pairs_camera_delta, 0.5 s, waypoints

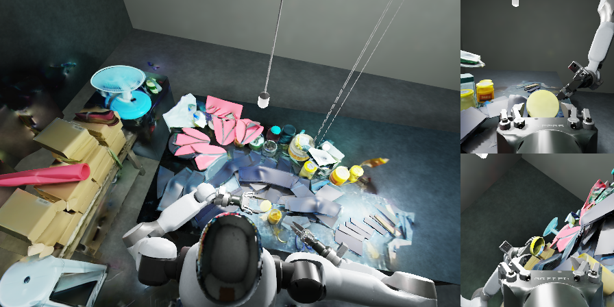R 298 339 1161, -73 -61 31, 36 3 93, 83. L 167 255 1189, 98 19 7, -12 83 -54, 65. Camera 1346, 1 -52 -86

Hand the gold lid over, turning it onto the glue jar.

R: position x=+27 y=+29 z=+1 rotation rx=+4.2 ry=+16.5 rz=-12.9 grip=+1 | L: position x=-3 y=+15 z=+10 rotation rx=+0.8 ry=-11.1 rz=+1.8 grip=-15
